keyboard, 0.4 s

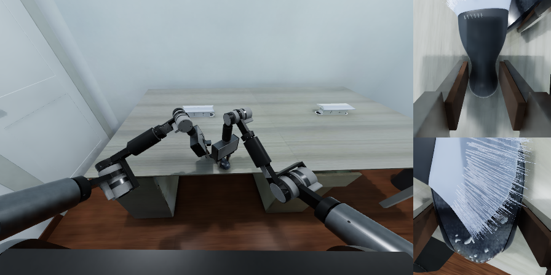R 93 606 471, 0 100 0, 81 0 59, 54. L 7 566 496, 42 91 4, 10 0 -99, 24. Base. Head 0 42. Camera 625, 0 66 75, 100 0 0

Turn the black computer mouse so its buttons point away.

R> d1 w1 x7 L> a6 s3 x6
